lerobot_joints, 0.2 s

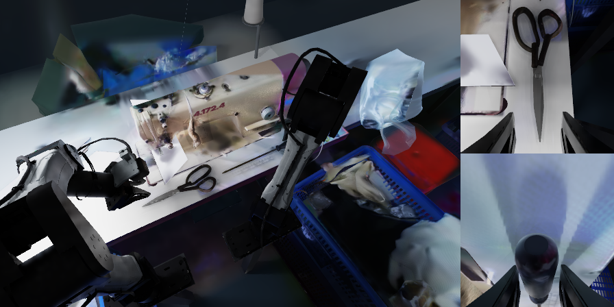R joints -56 115 73 -62 -18 30, 208 -383 17, 13 35 -93, -99 1 -14, 36. L joints 9 84 51 -64 39 101, 217 88 100, 0 -64 -77, -100 -2 2, 40. Camera -126 2 703, 47 -24 -85, -44 -90 0
{"right_j1.pos": -56.4, "right_j2.pos": 115.2, "right_j3.pos": 73.4, "right_j4.pos": -61.7, "right_j5.pos": -17.5, "right_j6.pos": 30.4, "right_grip.pos": 36, "left_j1.pos": 9.3, "left_j2.pos": 84.1, "left_j3.pos": 50.7, "left_j4.pos": -64.4, "left_j5.pos": 39.1, "left_j6.pos": 100.7, "left_grip.pos": 41}

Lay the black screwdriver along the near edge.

{"right_j1.pos": -57.2, "right_j2.pos": 112.0, "right_j3.pos": 76.5, "right_j4.pos": -68.4, "right_j5.pos": -17.0, "right_j6.pos": 29.6, "right_grip.pos": 37, "left_j1.pos": 9.3, "left_j2.pos": 84.1, "left_j3.pos": 50.7, "left_j4.pos": -64.4, "left_j5.pos": 39.1, "left_j6.pos": 100.7, "left_grip.pos": 40}
